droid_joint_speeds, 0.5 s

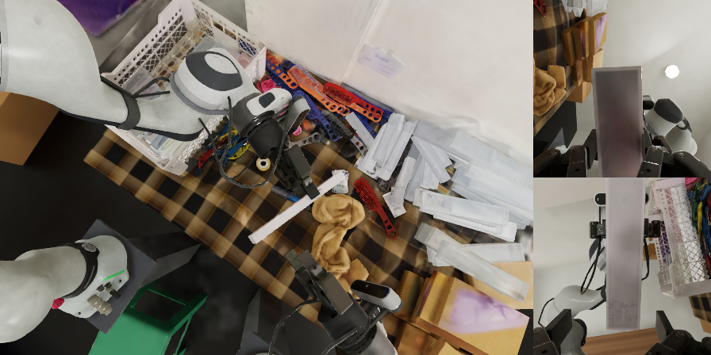R joints 43 -43 -72 -173 67 124 -48, 335 -123 282, 34 94 1, -17 7 -98, 87. L joints 26 33 -41 -118 -67 101 40, 445 -92 254, -37 -93 -3, 15 -9 98, 49. Camera 356 -49 755, 14 9 -99, 55 -83 0

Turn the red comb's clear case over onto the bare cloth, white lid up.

[0.01, 0.02, 0.02, 0.01, 0.04, 0.01, -0.03, 0.00, 0.00, 0.00, -0.01, 0.00, 0.00, 0.00, 0.00, 0.90]
